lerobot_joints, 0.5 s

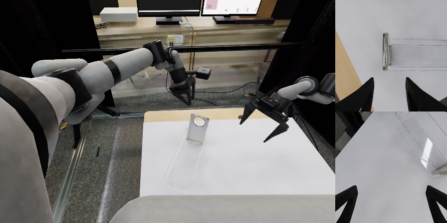R joints -55 62 -67 -78 21 -39 -82, 406 -233 224, -37 53 -77, 82 57 0, 89. L joints -56 18 -52 -72 1 12 -82, 541 -30 240, -27 -43 -86, -91 40 8, 39. Torso joints 520. Base. Camera 64 59 665, 70 0 -72, 0 -100 0
{"right_j1.pos": -54.8, "right_j2.pos": 62.3, "right_j3.pos": -66.8, "right_j4.pos": -78.5, "right_j5.pos": 21.4, "right_j6.pos": -39.3, "right_j7.pos": -82.4, "right_grip.pos": 99, "left_j1.pos": -55.9, "left_j2.pos": 17.9, "left_j3.pos": -52.1, "left_j4.pos": -72.3, "left_j5.pos": 0.5, "left_j6.pos": 12.4, "left_j7.pos": -82.1, "left_grip.pos": 43, "t1.pos": 520.0, "forward.pos": 0.0, "left.pos": 0.0, "turn_left.pos": 0.0}

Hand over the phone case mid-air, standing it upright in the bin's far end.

{"right_j1.pos": -54.8, "right_j2.pos": 62.3, "right_j3.pos": -66.8, "right_j4.pos": -78.5, "right_j5.pos": 21.4, "right_j6.pos": -39.3, "right_j7.pos": -82.4, "right_grip.pos": 100, "left_j1.pos": -56.1, "left_j2.pos": 17.9, "left_j3.pos": -52.1, "left_j4.pos": -72.2, "left_j5.pos": 0.6, "left_j6.pos": 12.4, "left_j7.pos": -82.1, "left_grip.pos": 44, "t1.pos": 520.0, "forward.pos": 0.0, "left.pos": 0.0, "turn_left.pos": 0.0}
